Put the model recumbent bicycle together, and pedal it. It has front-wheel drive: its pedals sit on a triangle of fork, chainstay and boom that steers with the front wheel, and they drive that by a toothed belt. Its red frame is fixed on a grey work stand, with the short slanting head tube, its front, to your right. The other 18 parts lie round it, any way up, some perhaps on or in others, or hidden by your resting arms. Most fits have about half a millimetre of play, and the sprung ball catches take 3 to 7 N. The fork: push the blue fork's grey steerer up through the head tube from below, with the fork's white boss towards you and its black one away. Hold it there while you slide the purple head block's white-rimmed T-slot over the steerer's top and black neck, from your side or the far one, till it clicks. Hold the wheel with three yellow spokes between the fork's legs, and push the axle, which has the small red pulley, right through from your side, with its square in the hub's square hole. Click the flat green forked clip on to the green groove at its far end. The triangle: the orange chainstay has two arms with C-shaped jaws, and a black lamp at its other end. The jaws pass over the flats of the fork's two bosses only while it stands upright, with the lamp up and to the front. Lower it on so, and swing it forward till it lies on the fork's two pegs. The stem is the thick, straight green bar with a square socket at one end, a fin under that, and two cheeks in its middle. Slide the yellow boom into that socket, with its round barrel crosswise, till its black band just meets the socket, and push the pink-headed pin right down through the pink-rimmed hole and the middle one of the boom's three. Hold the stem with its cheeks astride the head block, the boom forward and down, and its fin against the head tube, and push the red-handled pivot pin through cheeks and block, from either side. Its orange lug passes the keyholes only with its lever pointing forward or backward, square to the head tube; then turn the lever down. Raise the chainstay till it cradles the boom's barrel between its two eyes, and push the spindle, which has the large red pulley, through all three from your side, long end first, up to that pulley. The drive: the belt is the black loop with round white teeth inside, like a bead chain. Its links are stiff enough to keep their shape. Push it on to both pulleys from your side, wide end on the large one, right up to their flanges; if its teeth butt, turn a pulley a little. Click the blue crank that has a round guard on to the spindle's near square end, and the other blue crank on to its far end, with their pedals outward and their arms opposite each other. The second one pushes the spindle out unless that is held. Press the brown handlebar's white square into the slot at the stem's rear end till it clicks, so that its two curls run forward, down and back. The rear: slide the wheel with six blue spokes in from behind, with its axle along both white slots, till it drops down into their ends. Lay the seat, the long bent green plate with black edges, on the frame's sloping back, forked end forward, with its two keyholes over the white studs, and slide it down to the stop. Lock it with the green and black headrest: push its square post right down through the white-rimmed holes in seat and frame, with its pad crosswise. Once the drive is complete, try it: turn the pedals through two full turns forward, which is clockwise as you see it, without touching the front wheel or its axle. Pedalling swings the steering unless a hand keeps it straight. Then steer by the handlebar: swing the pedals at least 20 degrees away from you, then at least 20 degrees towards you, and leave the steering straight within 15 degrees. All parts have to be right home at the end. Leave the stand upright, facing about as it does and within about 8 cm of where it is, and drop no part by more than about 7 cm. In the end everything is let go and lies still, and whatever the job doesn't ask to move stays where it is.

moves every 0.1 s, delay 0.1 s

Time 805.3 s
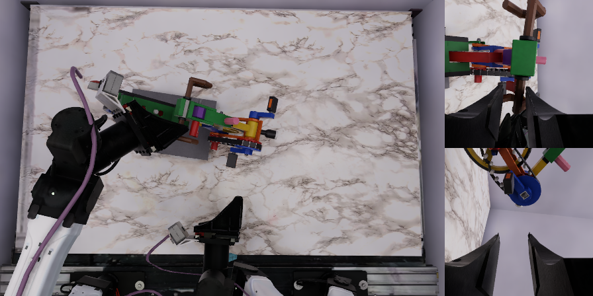C585 R509672237507503600486401504035 L481647275572541556552415495025

L502484506508501498500
L502484506508502498500
L502484506508502498500
L495483501507501498500
L490482495506502498500
L482476487506502498500
L476472481506502499500
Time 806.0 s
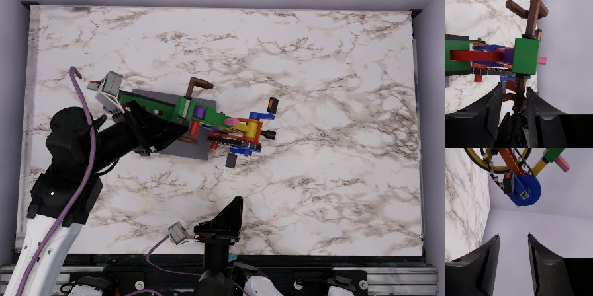C585 R509672237507503600486401504035 L480647275573540556552415494025

L476470477505502499500
L485475481505503499500
L486471480504504499500
L483464478503504499500
L485465482504503499500
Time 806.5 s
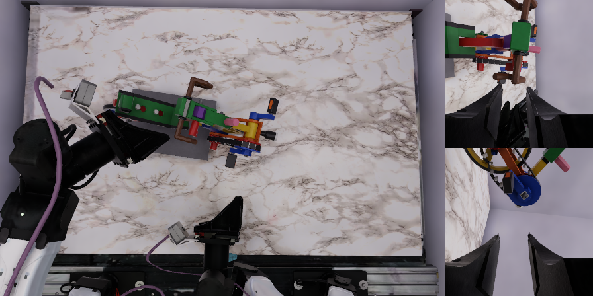C585 R509672237507503600486401504035 L471641269572541556552415496025

L491464487507503499500
L500472490507504499500
L502480493506504499500
L503482496506504499500
L503481497507504499500
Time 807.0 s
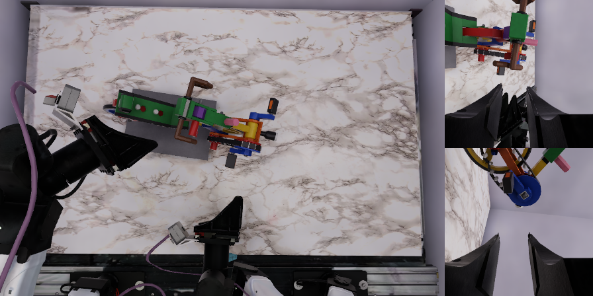C585 R509672237507503600486401504035 L468637266572541556552415496025

L502481498507503499500
L502486498505502499500
L501492499503501499500
L500495500
L500498501
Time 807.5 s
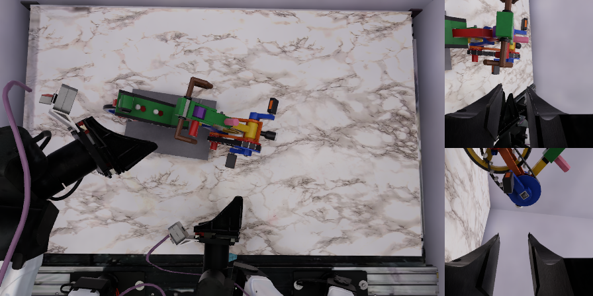C585 R509672237507503600486401504035 L469633265574538556551414491025

L499498502
L499499502
L499499502
L499499502
hold
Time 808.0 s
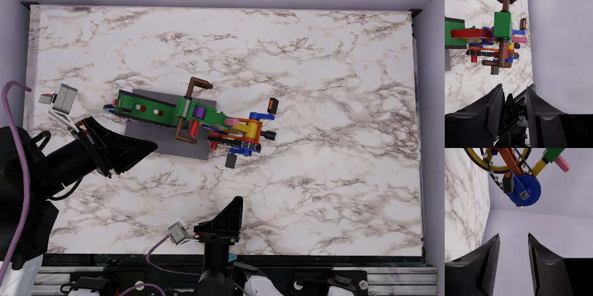C585 R509672237507503600486401504035 L469632266574537556551414490025

hold
hold
hold
hold
hold
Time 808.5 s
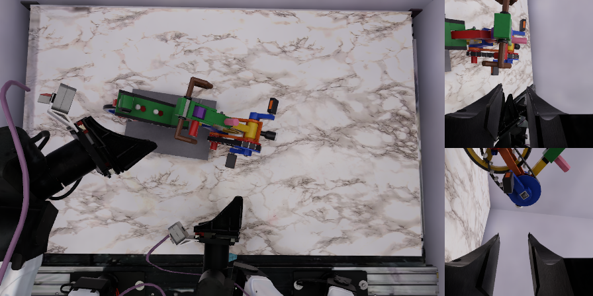C585 R509672237507503600486401504035 L469632266574537556551414490025

hold
hold
hold
hold
hold
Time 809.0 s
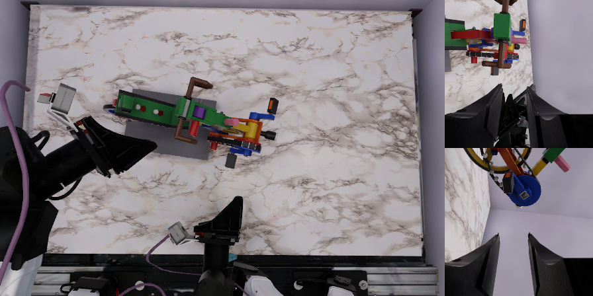C585 R509672237507503600486401504035 L469632266574537556551414489025

hold
hold
hold
hold
hold
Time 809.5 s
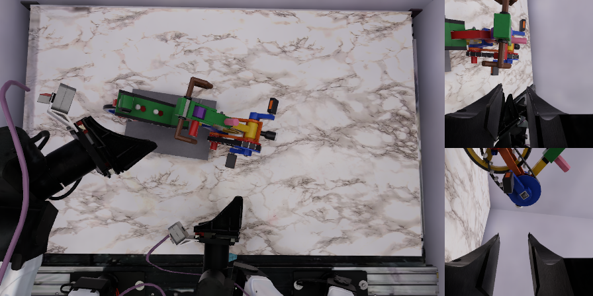C585 R509672237507503600486401504035 L469632266574537556551414489025

done
